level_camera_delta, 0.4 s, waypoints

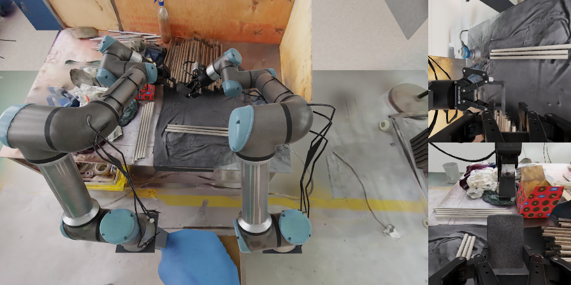R -137 896 759, -71 71 0, 0 0 100, 57. L -213 833 759, 70 71 0, -71 70 0, 42. Camera 1061, 0 89 46, 100 1 0

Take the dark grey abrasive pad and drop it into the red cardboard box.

R501502500500500500478 L508507501500500500495
